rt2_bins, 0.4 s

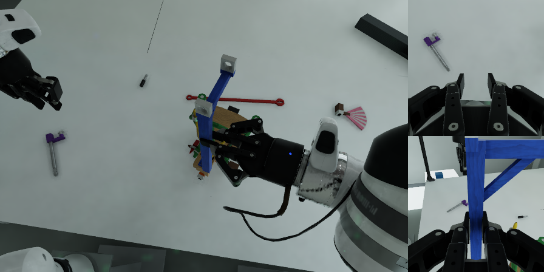R 324 21 380, 30 93 -21, 95 -30 1, 17. L 392 417 312, 0 0 -100, 5 -100 0, 40. Camera 140 8 756, 45 5 -89, 14 -99 1

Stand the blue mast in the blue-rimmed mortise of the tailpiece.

0 139 125 124 129 128 127 254 128 128 128 128 128 128 139
